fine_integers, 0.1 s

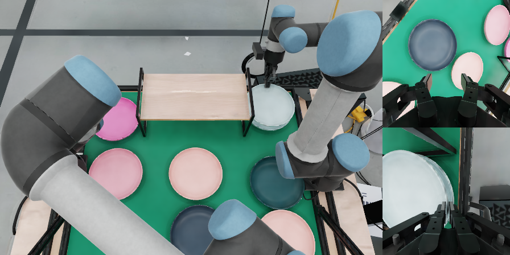R 367 -308 70, -37 0 -93, 93 -1 -37, 6. L -223 -85 238, 32 27 -91, 71 57 42, 51. Camera -288 18 1018, 43 -1 -90, -1 -100 1
36660,-30788,7000,-20219,-20032,3829,579,-22329,-8502,23845,12507,26200,5779,5119

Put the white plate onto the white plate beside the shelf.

36631,-30798,5450,-20311,-20121,3755,8,-22331,-8505,23839,12501,26202,5789,5143
